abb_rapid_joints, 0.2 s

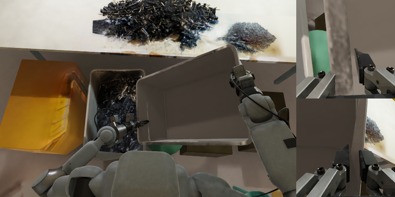R joints -47 -61 19 121 119 -22 3, 505 -375 317, 79 -16 -59, 20 -84 50, 14. L joints 70 -43 -3 -129 -107 27 -35, 344 19 -86, 40 -67 -62, 0 -68 73, 8. Camera 61 -3 1087, 35 2 -94, 6 -100 0
T_ROB_R: MoveAbsJ [-47.4,-60.9,19.0,121.1,118.7,-22.2,3.4], vmax, fine, tool0;
T_ROB_R: g_MoveTo 14.3;
T_ROB_L: MoveAbsJ [69.9,-43.3,-3.3,-129.2,-107.4,26.6,-34.9], vmax, fine, tool0;
T_ROB_L: g_MoveTo 8.0;

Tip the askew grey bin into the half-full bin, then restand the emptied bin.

T_ROB_R: MoveAbsJ [-46.7,-59.3,15.3,120.6,117.5,-21.1,4.0], vmax, fine, tool0;
T_ROB_R: g_MoveTo 0.0;
T_ROB_L: MoveAbsJ [64.0,-43.8,0.9,-127.9,-109.9,27.4,-36.8], vmax, fine, tool0;
T_ROB_L: g_MoveTo 0.0;
